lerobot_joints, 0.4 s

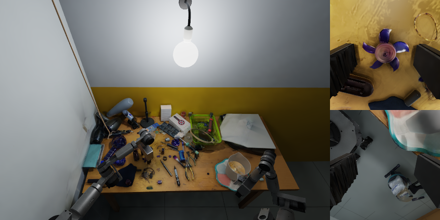R joints 130 -46 -70 -112 81 148 10, 281 -448 115, 0 1 -100, 66 -75 0, 72. L joints 7 94 -50 -39 -55 99 2, 522 135 24, 0 0 -100, -82 -58 0, 72. Camera -89 16 1133, 70 -1 -71, 1 -100 2
{"right_j1.pos": 130.1, "right_j2.pos": -46.4, "right_j3.pos": -70.2, "right_j4.pos": -111.7, "right_j5.pos": 81.4, "right_j6.pos": 147.9, "right_j7.pos": 10.0, "right_grip.pos": 100, "left_j1.pos": 6.5, "left_j2.pos": 93.8, "left_j3.pos": -49.8, "left_j4.pos": -38.6, "left_j5.pos": -54.9, "left_j6.pos": 99.5, "left_j7.pos": 2.1, "left_grip.pos": 99}

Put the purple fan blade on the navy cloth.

{"right_j1.pos": 130.1, "right_j2.pos": -46.4, "right_j3.pos": -70.2, "right_j4.pos": -111.7, "right_j5.pos": 81.4, "right_j6.pos": 147.9, "right_j7.pos": 10.0, "right_grip.pos": 100, "left_j1.pos": 6.8, "left_j2.pos": 94.1, "left_j3.pos": -49.6, "left_j4.pos": -38.2, "left_j5.pos": -54.7, "left_j6.pos": 99.0, "left_j7.pos": 2.0, "left_grip.pos": 100}
